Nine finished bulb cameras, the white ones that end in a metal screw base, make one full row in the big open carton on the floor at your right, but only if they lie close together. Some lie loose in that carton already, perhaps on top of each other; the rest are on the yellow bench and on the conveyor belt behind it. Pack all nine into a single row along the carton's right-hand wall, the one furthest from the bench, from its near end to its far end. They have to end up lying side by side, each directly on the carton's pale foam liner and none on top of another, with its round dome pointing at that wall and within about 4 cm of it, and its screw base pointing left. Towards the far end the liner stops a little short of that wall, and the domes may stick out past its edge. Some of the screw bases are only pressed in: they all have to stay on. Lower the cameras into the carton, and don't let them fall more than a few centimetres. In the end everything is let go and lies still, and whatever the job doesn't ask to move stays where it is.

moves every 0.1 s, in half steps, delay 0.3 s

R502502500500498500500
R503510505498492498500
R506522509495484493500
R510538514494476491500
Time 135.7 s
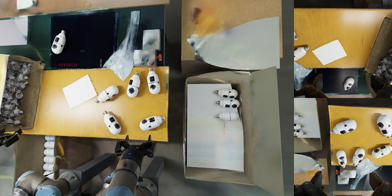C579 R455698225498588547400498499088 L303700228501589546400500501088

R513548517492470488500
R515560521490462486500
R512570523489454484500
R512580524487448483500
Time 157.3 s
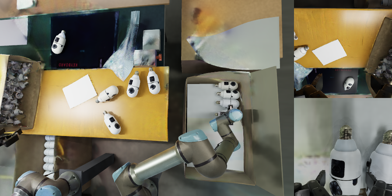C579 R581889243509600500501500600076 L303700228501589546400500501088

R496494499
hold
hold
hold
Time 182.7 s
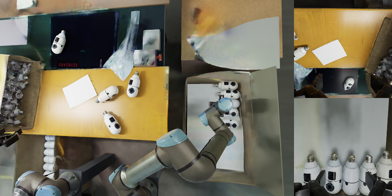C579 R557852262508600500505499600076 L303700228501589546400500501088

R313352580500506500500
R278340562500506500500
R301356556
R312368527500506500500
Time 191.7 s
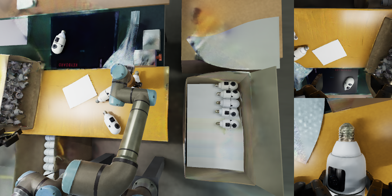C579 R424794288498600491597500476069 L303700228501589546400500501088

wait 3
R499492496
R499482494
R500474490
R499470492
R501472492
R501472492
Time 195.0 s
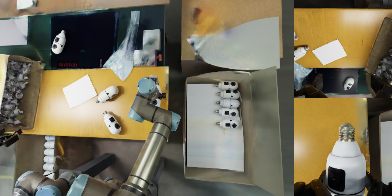C579 R463786268499600492599500489069 L303700228501589546400500501088

R528506468
R506504491
R498504498
hold
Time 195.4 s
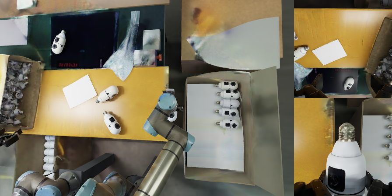C579 R482787252500600491600500497069 L303700228501589546400500501088

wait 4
R502502500
R510506502500498500490
R524512502500494498490
R540518503500488498490
R552524503498484498490
R565532501498480500490
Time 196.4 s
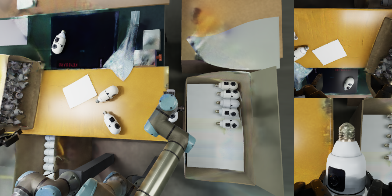C579 R483789252500600491600500498069 L303700228501589546400500501088

R575538501496478497490
R588546497496476497490
R594550495494472497490
R604558488494470499490
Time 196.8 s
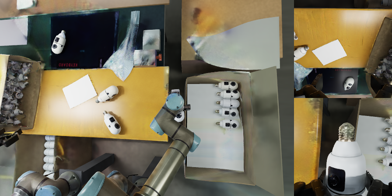C579 R493794252502599490600499509069 L303700228501589546400500501088

R609562483494466499490
R616570476494466501490
R617574468492462501490
R621580461490462500490
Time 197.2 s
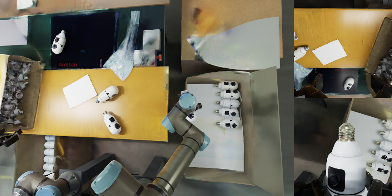C579 R510803250505599487596498526069 L303700228501589546400500501088

R621584451490460500490
R620588442489460502490
R618590434487460504490
R615592427487460506490
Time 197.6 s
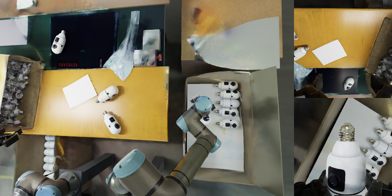C579 R531817244508598483588501548069 L303700228501589546400500501088

R610594420485460505490
R601596413486460508490
R594598407484460507490
R587598402486460510490
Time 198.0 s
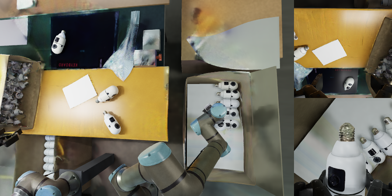C579 R552834232510597478573508568069 L303700228501589546400500501088

R579596400484462509490
R569594397486464512490
R561590399486466512490
R551588397485466514490
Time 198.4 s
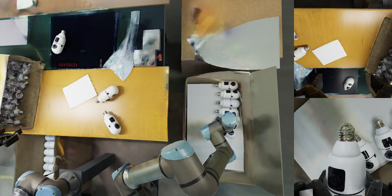C579 R568852215512595472552518583069 L303700228501589546400500501088

R542584402485468514490
R533578404487470514490
R528572412490474512490
R521566418490476510490
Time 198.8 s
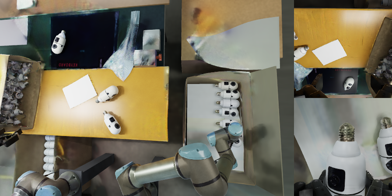C579 R579869196511593466531529590069 L303700228501589546400500501088

R517560426490478510490
R512552435492480511490
R508542445494484509490
R504534456495488507490
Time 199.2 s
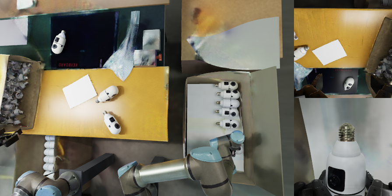C579 R583882180510592461513538592069 L303700228501589546400500501088

R504524466495492505490
R504514480497494504490
R504506491
hold
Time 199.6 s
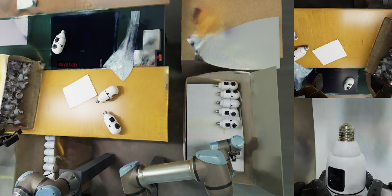C579 R584889171509590458502542591069 L303700228501589546400500501088

hold
hold
hold
R502504498
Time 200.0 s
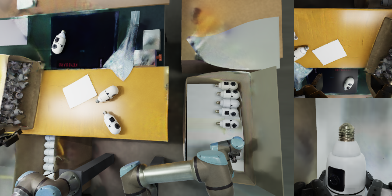C579 R585891169508590458500542591069 L303700228501589546400500501088

R501510496
R501514496
R501512496
R500510498
R501508496
R500510498
R501508496
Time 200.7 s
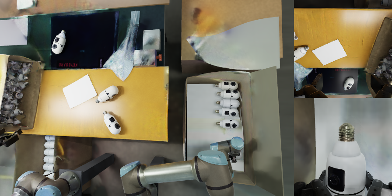C579 R585893168508590458500542591069 L303700228501589546400500501088

R500508498
R500506498
R500504498
R500504500
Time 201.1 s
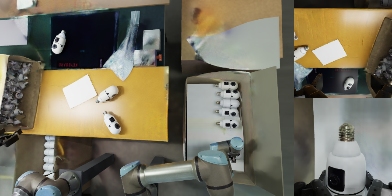C579 R585894168508590458500542591069 L303700228501589546400500501088

R502504500
R500506500
R500506500
R500506500
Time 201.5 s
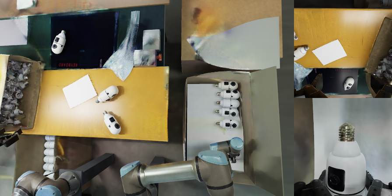C579 R585895167508590458500542591069 L303700228501589546400500501088

R500506500
R500506500
R500506500
R502506500
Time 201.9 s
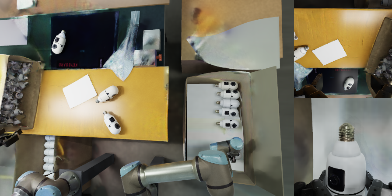C579 R585896167508590458500542591069 L303700228501589546400500501088

R502504500
hold
hold
hold
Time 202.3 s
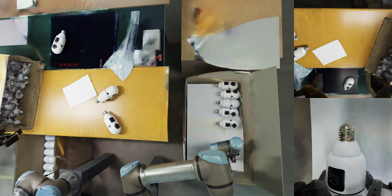C579 R585897167508590458500542591069 L303700228501589546400500501088

hold
R500500500500500500514
R500500500500500500510
R500500500500500500510
R500500500500500500507
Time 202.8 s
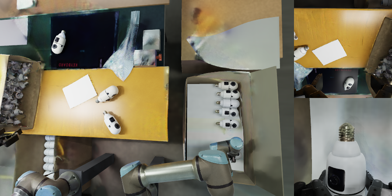C579 R585897167508590458500542591069 L303700228501589546400500501088

hold
hold
hold
hold
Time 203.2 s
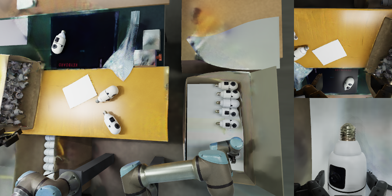C579 R585897167508590458500542591079 L303700228501589546400500501088

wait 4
R499492504
R498482510
R498474512
R498472514
R498472512
R498472514
R499470514
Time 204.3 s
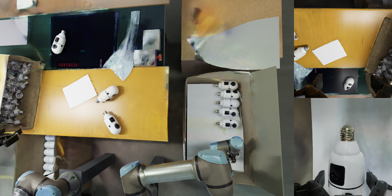C579 R584895169508590458500542591079 L303700228501589546400500501088

R498472514
R498472514
R498472512
R500480510
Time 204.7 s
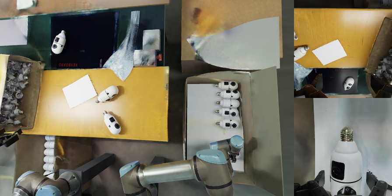C579 R584890171508590458500542591079 L303700228501589546400500501088

R501488504
R500496502
hold
hold
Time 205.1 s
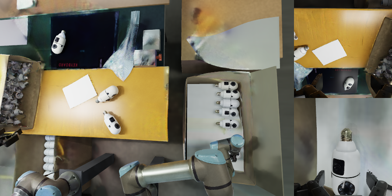C579 R583887172508590458500542591079 L303700228501589546400500501088

R502496502
hold
hold
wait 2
R499494506
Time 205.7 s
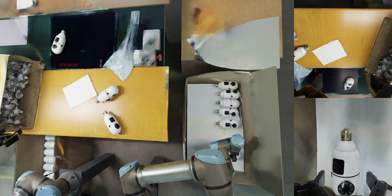C579 R584886173508590458500542591079 L303700228501589546400500501088

R495478526500502498500
R490454555503504494500
R480428588505506493500
R467406614508508491500
R449384635508510489500
R426368649510512488500
R402352659510512488500
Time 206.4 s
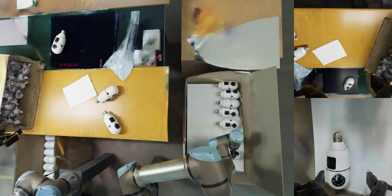C579 R581877184510591460504540591079 L303700228501589546400500501088

R376342661512514488500
R348334654512516488500
R320330640514516488500
R299332624514516490500
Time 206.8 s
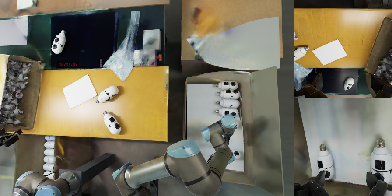C579 R567853211514592464513534593079 L303700228501589546400500501088

R281336601514518490500
R270344572514520492500
R263354543514518492500
R264366514513518494500
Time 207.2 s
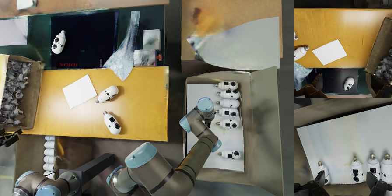C579 R534822236517594471525525594079 L303700228501589546400500501088

R273378488511518496500
R289394464511518498500
R306410449509516497500
R328424439509514497500
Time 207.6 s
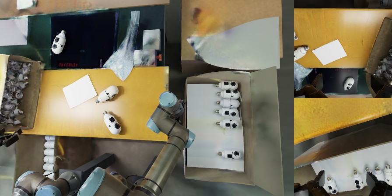C579 R491795243519595476537515592079 L303700228501589546400500501088

R354440433507512497500
R380452432506512499500
R405466440504510499500
R433476453502508500500
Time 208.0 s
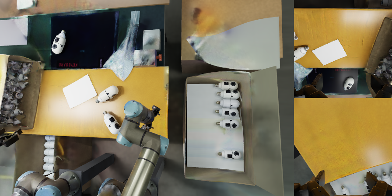C579 R457779234518596480546510588079 L303700228501589546400500501088

R461488471
R484494487
R496500497
hold
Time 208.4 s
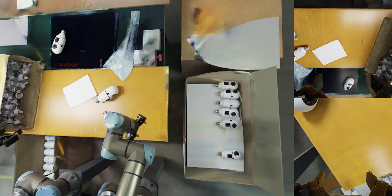C579 R440773224517597482551507586079 L303700228501589546400500501088

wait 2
R493502503502502498500
R474504512504508499500
R444506520508514499500
R415510530510520502500
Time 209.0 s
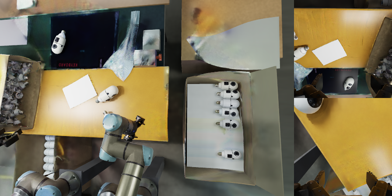C579 R439772223517597482552507585079 L303700228501589546400500501088

R392512533513526504500
R376514533513530504500
R365514527513532506500
R363514518511530506500
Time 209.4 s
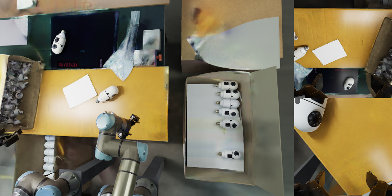C579 R428774227516598485560503580079 L303700228501589546400500501088

R370514509511530508500
R386512504507526507500
R409510500505520507500
R441506500501512504500
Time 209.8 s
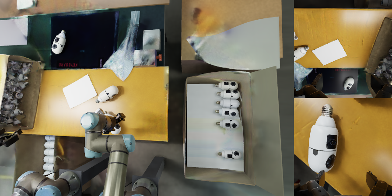C579 R404776231509599490574500567079 L303700228501589546400500501088

R474502499
R494500501
hold
hold
